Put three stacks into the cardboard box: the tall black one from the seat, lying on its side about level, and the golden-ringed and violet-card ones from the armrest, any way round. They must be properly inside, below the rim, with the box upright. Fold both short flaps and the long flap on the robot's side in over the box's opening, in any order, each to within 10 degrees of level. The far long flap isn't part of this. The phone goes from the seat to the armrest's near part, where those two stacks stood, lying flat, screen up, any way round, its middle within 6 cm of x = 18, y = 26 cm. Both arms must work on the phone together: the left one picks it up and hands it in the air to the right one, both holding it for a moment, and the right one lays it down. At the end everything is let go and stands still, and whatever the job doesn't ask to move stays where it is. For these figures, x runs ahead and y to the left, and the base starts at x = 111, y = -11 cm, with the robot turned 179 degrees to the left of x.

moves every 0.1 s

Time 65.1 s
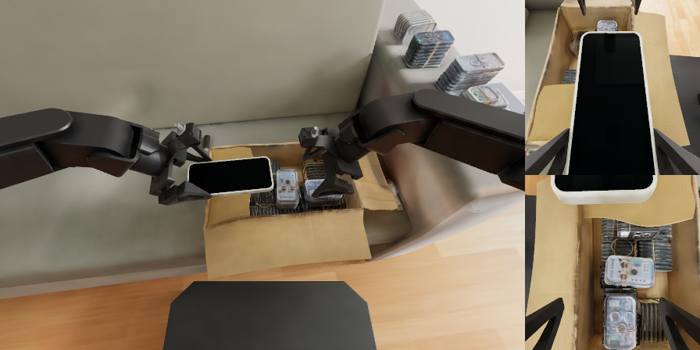C560 R526610313446584495492501600096e618553282 L476603308569572507509500400079e381541269

R465461490500498516505
R468471491501498512500
R469479491500498509500
R474484490499498508500
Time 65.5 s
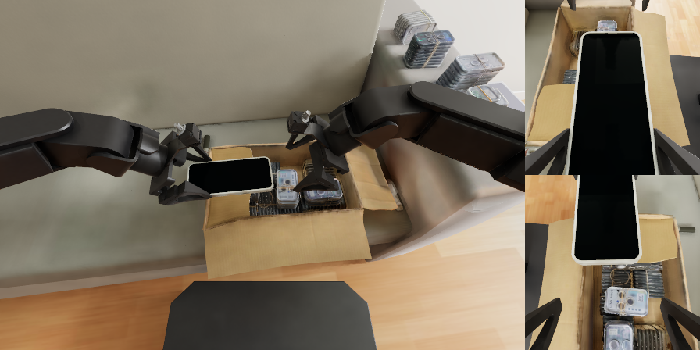C560 R515602312436576495492500600099e616555284 L476603308569572507509500400079e381541269

R484489492499498505500
R487491492500498504500
R486491493500499504500e495509499
R485491493500499504500e494510499
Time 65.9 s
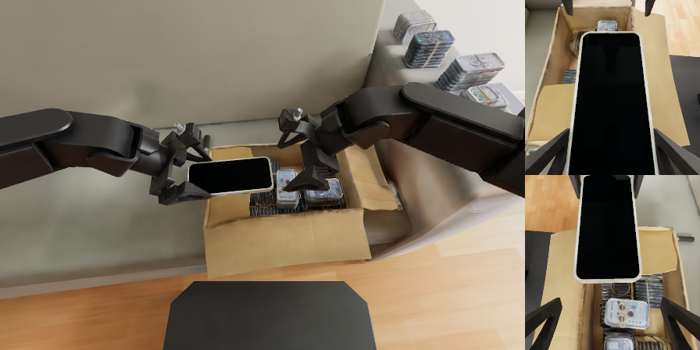C560 R511600311433574495492500600099e613557285 L476603308569572507509500400079e381541269

R486492492499499504500
R489492494500498503500
R490492495500498503500
R490492495500499504500
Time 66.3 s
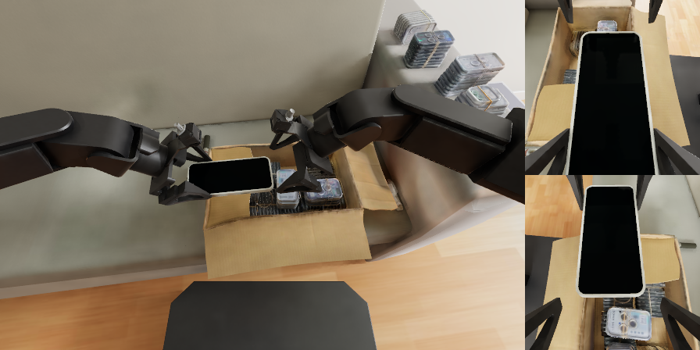C560 R507600311431572494491500600099e611559285 L476603308569572507509500400079e381541269

R491493496500500503500
R495494496
R496494495
R497494496
